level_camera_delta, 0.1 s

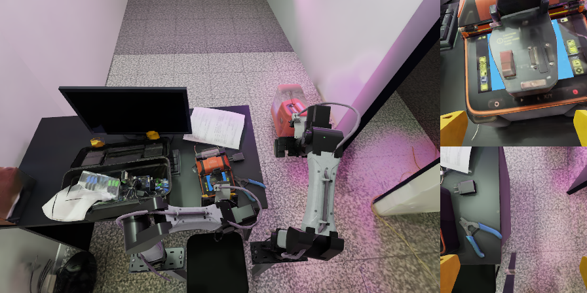R 245 670 438, -2 88 48, 100 0 4, 94. L -20 878 349, -19 60 78, 98 14 13, 83. Camera 973, -1 83 56, 100 1 0

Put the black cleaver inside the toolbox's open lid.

R500500500 L506469518520490488501
